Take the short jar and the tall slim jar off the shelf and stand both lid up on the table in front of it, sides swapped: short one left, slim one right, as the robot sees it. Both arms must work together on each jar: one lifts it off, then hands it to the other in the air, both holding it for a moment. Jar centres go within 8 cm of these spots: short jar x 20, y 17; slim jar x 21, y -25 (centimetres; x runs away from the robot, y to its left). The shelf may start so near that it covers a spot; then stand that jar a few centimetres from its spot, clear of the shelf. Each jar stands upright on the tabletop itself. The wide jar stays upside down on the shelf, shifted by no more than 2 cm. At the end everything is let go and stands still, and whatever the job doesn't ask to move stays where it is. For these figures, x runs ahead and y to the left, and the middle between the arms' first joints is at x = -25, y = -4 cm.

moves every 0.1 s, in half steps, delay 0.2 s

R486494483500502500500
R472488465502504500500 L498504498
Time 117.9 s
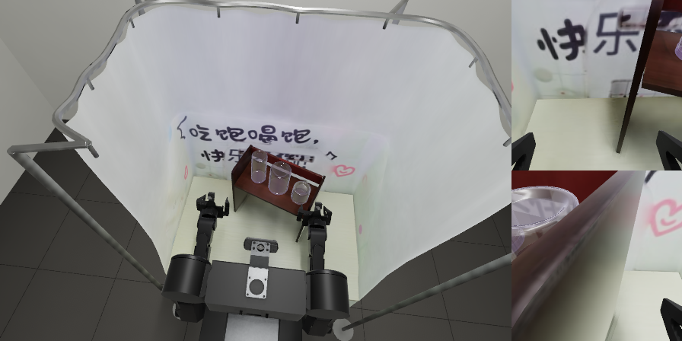C555 R570789405508535593600500491099e569802288 L459789417512534593599501487099e433802302

R450478449508514499500 L498504498
R439478443510524499500
R439482459509516507500
R442476468508518503500e440500483
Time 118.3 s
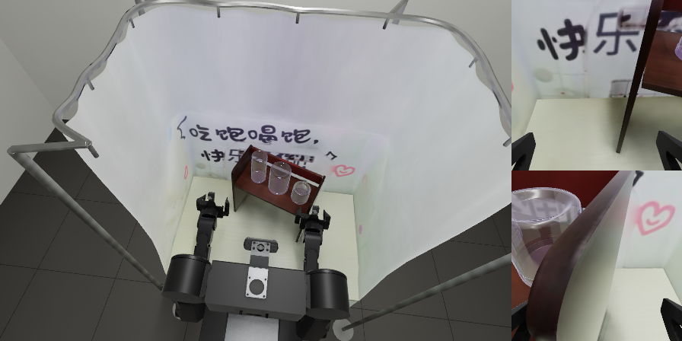C555 R567786399520533592598496481100e562802284 L459789417512534593599501487099e433802302

R448468466510528497500e438496489
R433478475508514503500
R454496489503502508500e486500498 Le500500500
R491500495e539502506 Le500500500
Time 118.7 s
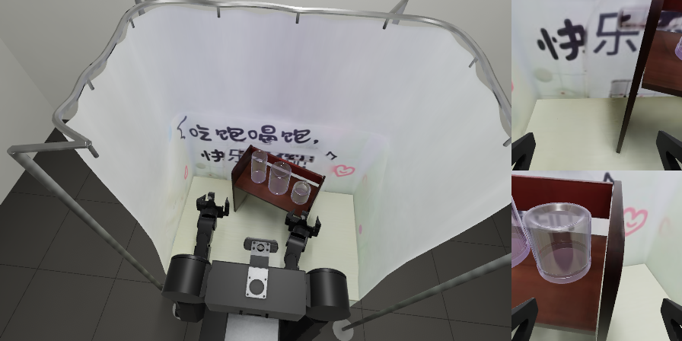C555 R557782392536527589593497463100e549803281 L459789417512534593599501487099e433802302

R474486501505510493500
R468482504507512495500e481502524 Le500500500
R457500511501498508500e503504526 Le500500500
R489506507500494498500e544504519 Le500500500
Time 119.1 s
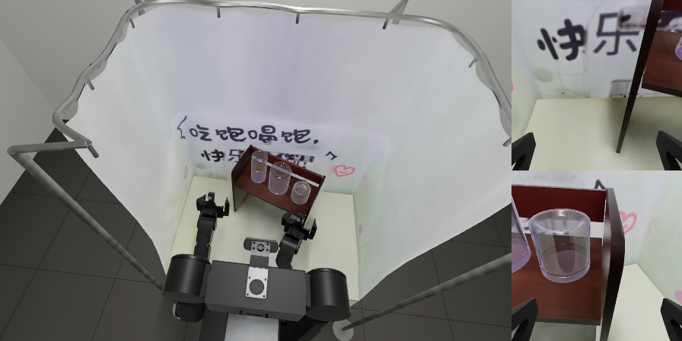C555 R554779390544524587589498455100e547803281 L459789417512534593599501487099e433802302

R476490505504512496500
R458486507504514496500
R442492535505514506495e447498562
R463494544506520497495e475498581
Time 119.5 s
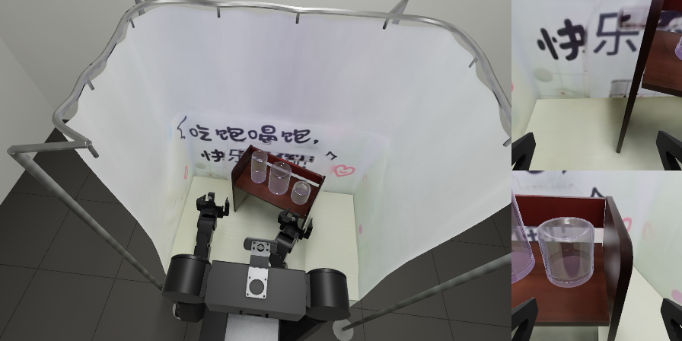C555 R551777390550521584586497450100e545803286 L459789417512534593599501487099e433802302

R462492557507516493500
R467504532500508498500
R483514526e519500542
R503508524e552502550
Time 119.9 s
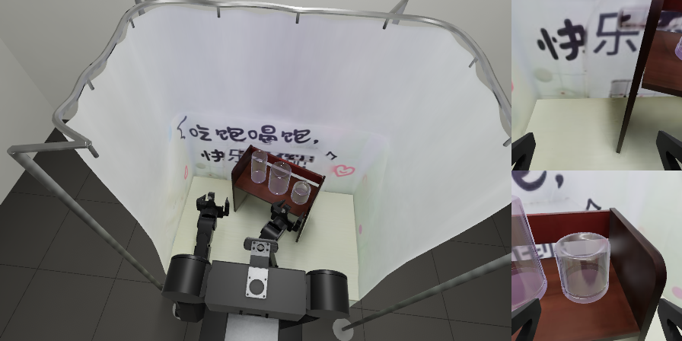C555 R545774397560517578579501439094e537802299 L459789417512534593599501487099e433802302

R502496536503498492500
R499502524
R494510519e534496536
R498506516e545496543
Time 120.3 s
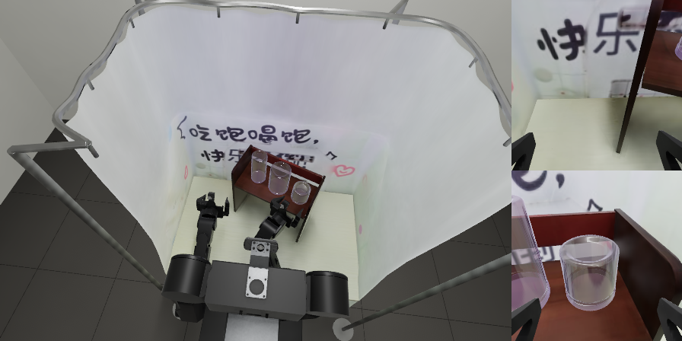C555 R545775401562517577578500437094e542802307 L459789417512534593599501487099e433802302

R499496524503496492500
R498504518
R493510513e527494527
R495504509e527494525
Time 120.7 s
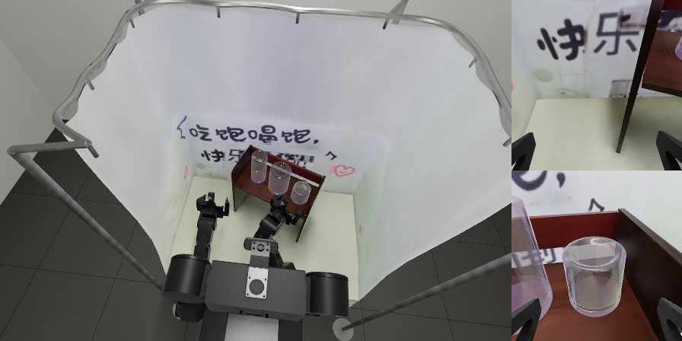C555 R546775404562518576577501437094e547801313 L459789417512534593599501487099e433802302

R497496508503498492500
R498506500
R494508503
R494504501
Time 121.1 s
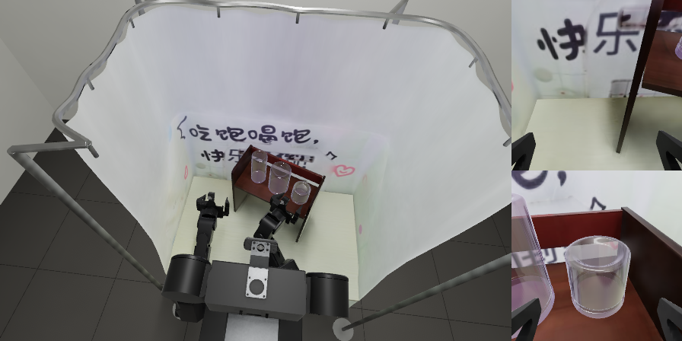C555 R546775406562518576577501436094e550801316 L459789417512534593599501487099e433802302

R496502500
R498504500
hold
hold
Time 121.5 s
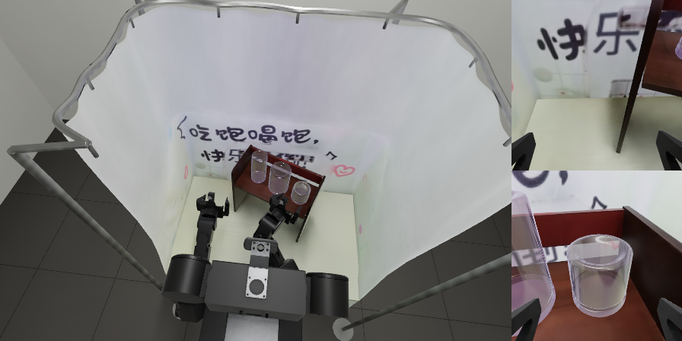C555 R545776406562517576577500437094e550801316 L459789417512534593599501487099e433802302

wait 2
R514504515
R527508529498502500500
R546508547
R555508556e559478560
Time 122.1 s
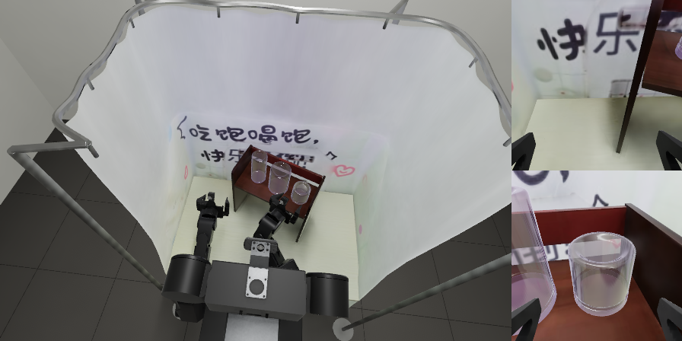C555 R545777407562518577578500437094e552800317 L459789417512534593599501487099e433802302

R546502535502506498500e552480546
R534498532501502494500
R520504536
R524504532
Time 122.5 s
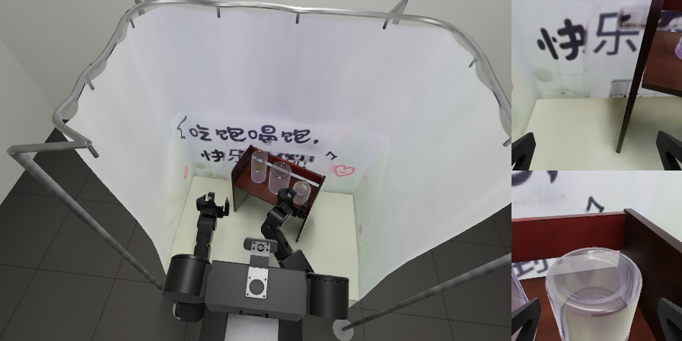C555 R554779416563518575576500436094e561797326 L459789417512534593599501487099e433802302

R527496523
R516500514
R511500509
R511496507500502500472
